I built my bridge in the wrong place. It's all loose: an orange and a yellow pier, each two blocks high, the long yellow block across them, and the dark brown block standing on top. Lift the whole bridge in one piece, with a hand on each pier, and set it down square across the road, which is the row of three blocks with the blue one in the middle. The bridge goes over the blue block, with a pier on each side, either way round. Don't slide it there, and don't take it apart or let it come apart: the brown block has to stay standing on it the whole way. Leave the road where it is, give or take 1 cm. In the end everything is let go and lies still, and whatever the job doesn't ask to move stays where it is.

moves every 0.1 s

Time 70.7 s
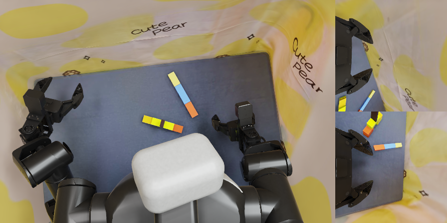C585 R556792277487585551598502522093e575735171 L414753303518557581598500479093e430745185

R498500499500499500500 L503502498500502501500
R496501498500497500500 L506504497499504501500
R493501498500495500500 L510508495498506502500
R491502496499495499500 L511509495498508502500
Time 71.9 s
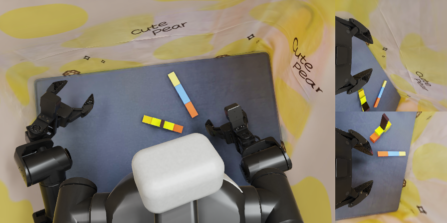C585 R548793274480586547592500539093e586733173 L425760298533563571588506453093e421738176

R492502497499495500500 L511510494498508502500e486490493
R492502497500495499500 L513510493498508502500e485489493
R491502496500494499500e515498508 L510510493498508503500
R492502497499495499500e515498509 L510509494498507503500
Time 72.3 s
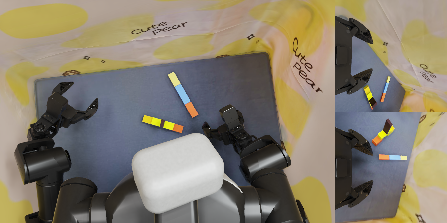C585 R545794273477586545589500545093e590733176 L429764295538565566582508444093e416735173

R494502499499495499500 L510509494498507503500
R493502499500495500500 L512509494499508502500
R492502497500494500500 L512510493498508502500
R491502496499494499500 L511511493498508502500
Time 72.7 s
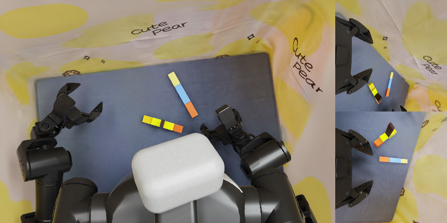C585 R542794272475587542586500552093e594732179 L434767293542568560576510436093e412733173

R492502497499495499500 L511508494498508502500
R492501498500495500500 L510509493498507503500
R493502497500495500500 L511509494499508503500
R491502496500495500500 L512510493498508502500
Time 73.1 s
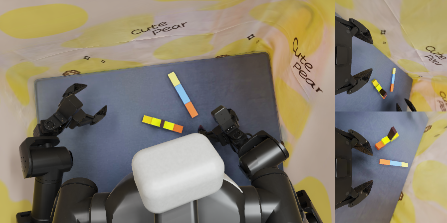C585 R539795271472587540582500557093e597732182 L438770291546570554568511428093e408730173

R491502497500494499500 L511511493498508502500
R492502498499495499500e511499514 L510509494498507503500
R493502498499495499500 L510509493498507503500
R495502499500495499500 L512508493498508502500
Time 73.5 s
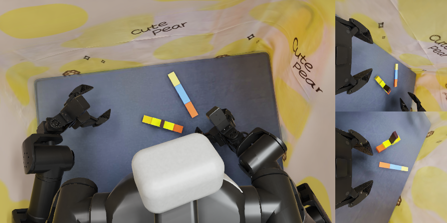C585 R536795270470588538578499563093e600732187 L442773289549573547560511421093e404728175

R493502497500495499500 L512509494498509502500
R491502497500495500500 L511510494498508503500
R493502497500495500500 L510508495499507502500
R493502497500495499500 L511507494499508502500
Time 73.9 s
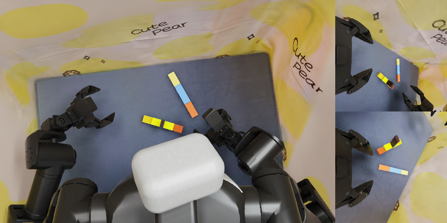C585 R533796269468588535573499568093e603732190 L447776286551576540551511415093e401727177

R492502498499494499500 L511508494498508503500
R492502498499494499500e510499518 L512509494498508503500
R493501498500495499500e511497517 L512509494499508502500
R494501499500495499500 L510508495499507502500
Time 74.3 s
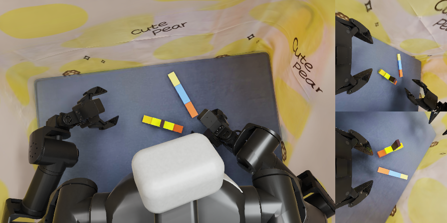C585 R529796268466589532568499573093e605732196 L451780284552578534541512409093e397725181

R493502498500495500500 L510508494498507502500
R493502498500495500500 L511508494498508502500
R492502497500495499500 L511509494499509503500
R492502497500494499500 L511509494499509503500
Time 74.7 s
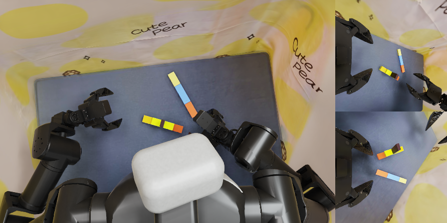C585 R526797266464589529562499578093e607732201 L455783282553581526530511405093e394724185

R493502497499495500500e506498517 L511508494498507502500
R494502498499495500500 L510508495498507502500
R494502500500495499500 L511508494498508503500
R492502498500495499500 L511509494499508503500
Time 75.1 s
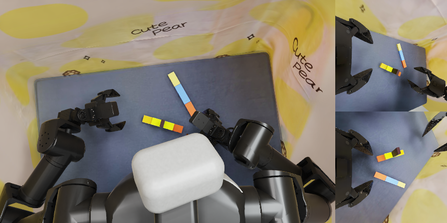C585 R524798266463589526557500582093e608732206 L459786280552583519521509403093e392724190

R492502497500494499500 L512509494499508502500
R493502498500495499500e505497518 L510508494498507502500
R494502498500495499500e505497519 L510507495498508502500
R494502499500495499500 L511508495499508503500
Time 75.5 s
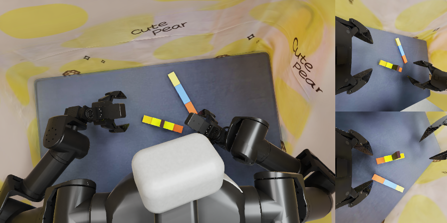C585 R520798264462589523551499586093e609732213 L464789277551585512509508401093e391725195

R492501498500495500500 L511509494499508503500
R492502497500495500500 L512509493498508502500
R493502498500495499500 L510508495498507502500
R494502498499495499500e501497519 L510508495499507502500
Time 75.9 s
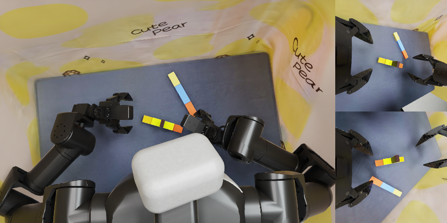C585 R517799263461590521545499589093e609732216 L467792275549587505500506400093e391726200

R493501498500495499500e502496520 L510507495499507502500
R495502501501495499500 L510507494499507502500
R494501499500496500500 L509506496499507502500
R496501499500497500500 L509506496499506502500
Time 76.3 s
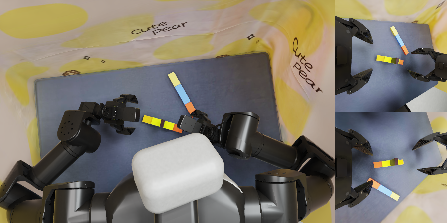C585 R514799262460590517539500592093e609731223 L471795273546589499489504401093e392727205

R496501498500497499500 L508505497499505501500
R496501498e500497513 L507504497499504500500
R496501499500497500500e502495515 L505504498499503501500
R499502502 L505504498499503501500
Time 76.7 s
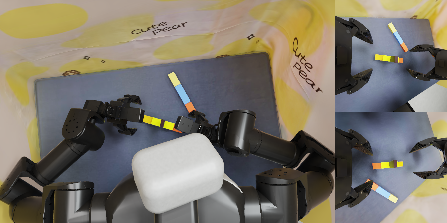C585 R513800262460590516536500593093e609730227 L473797272545589495484503401093e394729207

R498502500500498499500 L505504497499503501500
R497501499499498500500 L504503498500503501500
R497500499499498500500e501496512 L505503498500503501500
R498501500500498499500e502494513 L505503498499503501500
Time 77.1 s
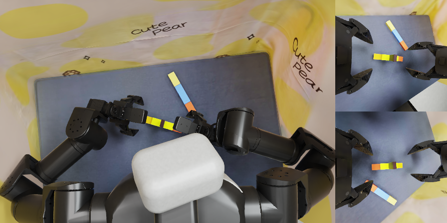C585 R512800261459590514533501594093e608729230 L475798271544590493480502402093e395730209

R498501501 L505503498499503501500
R498501500500498500500 L504503499500503501500
R497501499 L504503498500503500500
R499501500500498500500 L504502498500503500500
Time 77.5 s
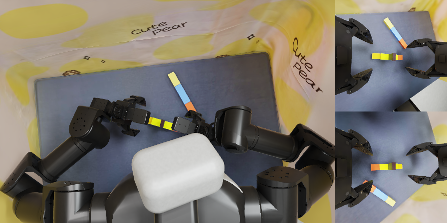C585 R510800261459590513531501595093e608729233 L476799270542590491476501403093e396730210

R498501500e501495511 L504502498499503501500
R498501500501498499500e501494512 L504502498
R499502501 L504503499500502501500
R498501499500498500500 L504503498500503501500
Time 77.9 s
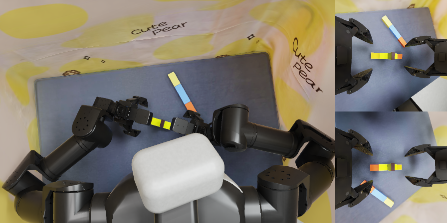C585 R509800261459590513529500596093e608727236 L477800269541591489474500404093e397731212

L503502499
hold
hold
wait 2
R500504501500500500495 L502504500499500500495
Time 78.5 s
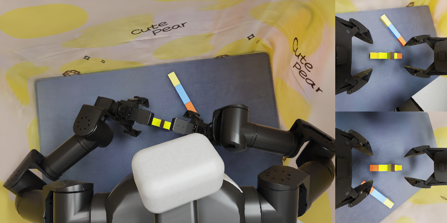C585 R509801260459590512528500596093e608727237 L478800269540591488472500404093e397732212

R499508502500500500495 L503507500499500500495
R499510501500500499495 L503509500500500500495
R498509500500500499490 L503509501500500500490
R497508499500500500490 L502509500500499500490
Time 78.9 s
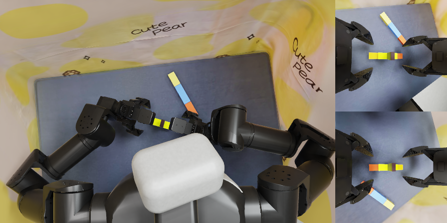C585 R509804261460591512528500596087e607728237 L479803269540591487472499404087e399733213

R498508500500500500490e501496506 L502508500500499500490
R499507499499500500490e501496507 L502508499500500500490
R500507501500500500490 L502507499500500500490
R499506501500500500490 L501506500500500500490
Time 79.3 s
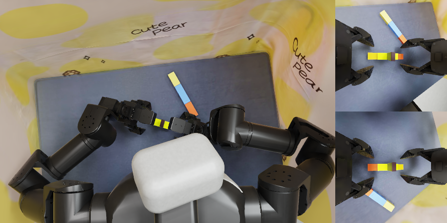C585 R508807261459591512528500596073e607727239 L480806269540591488472499404073e400734213

R500504499500499500490 L501504500500500500490
R499503500500500500490 L501505499500500500490
R499504499500500500490 L501505500500500499490
R499505499500500500490 L501505500500500500490
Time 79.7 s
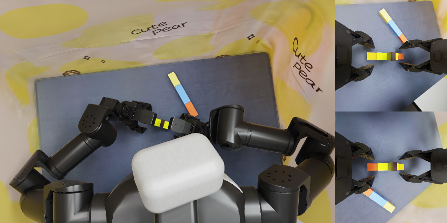C585 R508808262460591513528499596061e607727239 L480808269541590488472500404061e400734212

R498506498499500500490 L500505500500500500490
R498505499499500500490 L501505499500500500490
R498505499500500500490 L501505499500499500490
R498504499500500500490 L501505499500499500490
